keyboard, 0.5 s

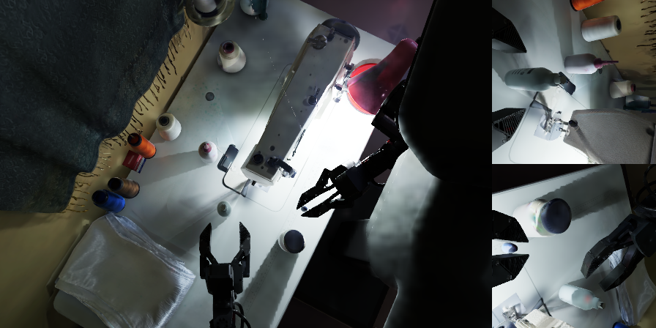R 141 898 56, -63 66 -41, -54 0 84, 14. L -50 922 14, -3 54 84, 100 0 3, 68. Camera 1000, 0 98 18, 100 0 0

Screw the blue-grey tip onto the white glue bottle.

R> a10 r39 s15 i1 q11 l1 x14 L> a1 f25 w38 x1
